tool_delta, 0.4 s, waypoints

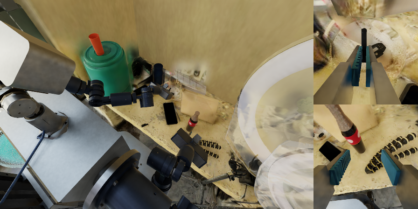R 190 675 242, 40 69 60, 70 20 -69, 46. L 88 825 656, 47 70 53, 74 1 -67, 6. Camera 1427, 0 84 54, 100 0 0

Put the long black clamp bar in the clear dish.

R500500500500500500499 L501499520500500500495
